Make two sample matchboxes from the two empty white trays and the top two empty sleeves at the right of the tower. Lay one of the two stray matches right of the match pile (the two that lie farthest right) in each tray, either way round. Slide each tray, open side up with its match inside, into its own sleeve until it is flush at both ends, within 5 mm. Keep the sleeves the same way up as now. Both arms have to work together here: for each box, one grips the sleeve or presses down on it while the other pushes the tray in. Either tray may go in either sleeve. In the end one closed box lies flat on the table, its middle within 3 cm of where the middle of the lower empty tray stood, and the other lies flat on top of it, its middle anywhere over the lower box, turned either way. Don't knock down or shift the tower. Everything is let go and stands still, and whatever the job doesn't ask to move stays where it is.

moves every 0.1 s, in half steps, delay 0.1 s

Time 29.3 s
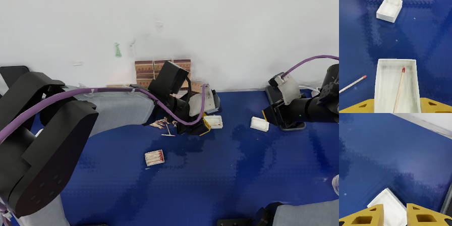C562 R574636323468584544586506551015 L531637315580559500505495400031

R440496514500498484500 L411462474509500495500
R456492515504500486500 L430464481509500495500
R462490517504502486500 L430466477508500497500
R459492519504502486500 L425472468
R441494519504498486500 L408476462502500500500
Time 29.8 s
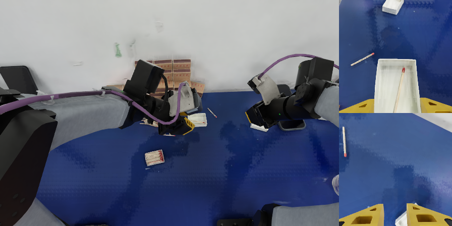C562 R562638323469588537583506555015 L518633314582558505507498400031

R456492517505500489500 L427476469
R464492516505502489500 L432480465
R467492518505504489500 L438484462502504500500
R461492519505502489500 L434486461
R465494518505502489500 L442484462500502500500
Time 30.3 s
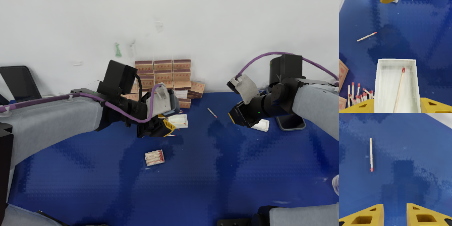C562 R551640323470590532580506560015 L504631312581558507510498401031

R475494519505504491500 L454484464
R491492521507506491500 L468490464
R491492523507506493500 L472490466
R491494523507504493500 L474490466
R487494525509502493500 L472488468500502498500
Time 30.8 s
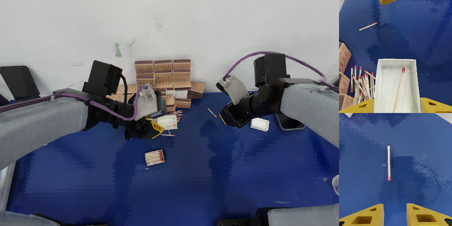C562 R545641322471591529579506561015 L498630310581558508510498401031

R487490527509502493500 L472488468
R489488527509502493500 L472488468
R489490527509502493500 L474488470
R490488529511504493500 L478488469
R496484532511504493500 L484490470
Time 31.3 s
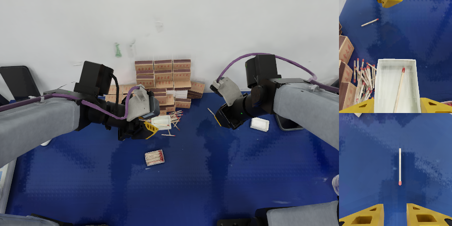C562 R542642321472592527578506562015 L494630310581558509511499401031

R500482532513504494500 L490490470
R502482533513504494500 L491490473
R502482533513504494500 L491490473
R502480533513504494500 L491490473
R500482528513504496500 L493490479
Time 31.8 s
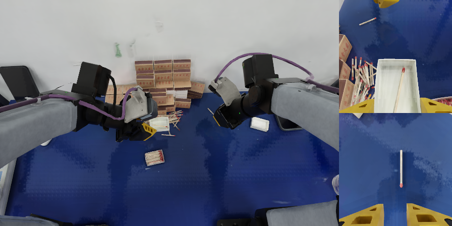C562 R542642322473592527579505562015 L493629308581558508510499401031

R501488520508502497500 L496494487
R501494510 L499500494
R501494504 L499502496
R500496502
hold
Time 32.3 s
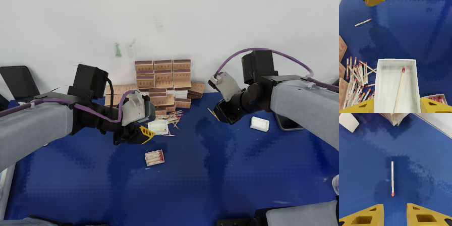C562 R542640325475591532579501561015 L492628306582557507510499400031

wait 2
R491514507
R486528512
R482538516
R486540514
R491534511
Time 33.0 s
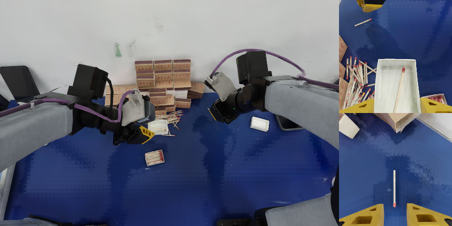C562 R539643327474591532579501562015 L492628306582557507510499400031

R493530509
R495530505
R496530501
R496530499
R496532498
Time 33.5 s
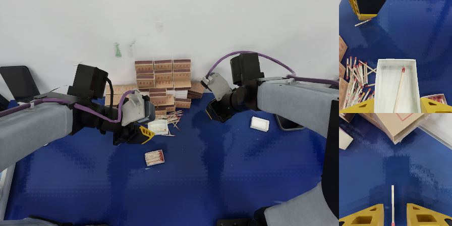C562 R538647330474591533579500561015 L492628306582557507510499400031

R497530496
R501526492
R501520490
R502518488
R502520486
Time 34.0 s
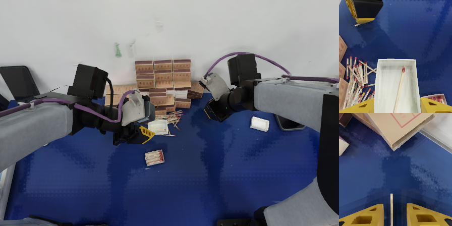C562 R537648331474590534579500561015 L492628306582557507510499400031

R502520486
R502518486
R502516486
R502510488
R501506494
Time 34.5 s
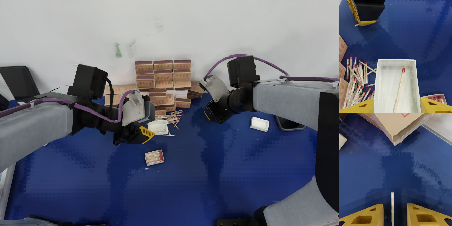C562 R537650331474591533579501561015 L492628306582557507510499400031

R501506494
R501504494
R501504494
R501506494
R501504494
R501504492
R501504494
R501504494
R501504494
R501504494498502500495
R501504494498502500495
R501506492498500500494
R501506492496500499495
R501504492496500499495
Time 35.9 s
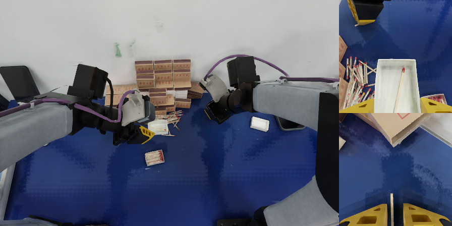C562 R537650331474591534580500561006 L492628306582557507510499400031

R501504490496500499495
R501504490
R501504490
R501506490
R501504490
R508484483496500499506
R513466475
R532456474498490500500
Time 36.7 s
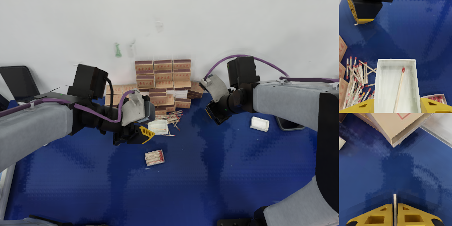C562 R537650330474591532580501561000 L492628306582557507510499400031

R549448478500482498500
R570450491506470499500
R575452497510456501500
R547452510514458504500
R546450518517452506500
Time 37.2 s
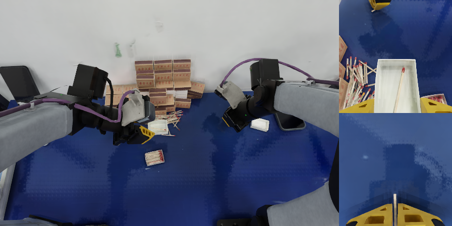C562 R551649323476594524575502566000 L492628306582557507510499400031

R550454516517446506500
R542460515517454506500
R553466511513452506500
R556468507513448506500
R543468512513454508500
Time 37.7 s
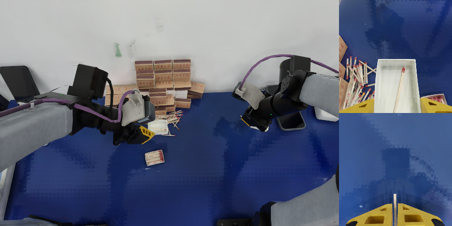C562 R562646323471593521559500581000 L492628306582557507510499400031

R549468508513456506500
R542470505511456507500
R541470507511458507500
R533470508511468507500
R524470505511470507500
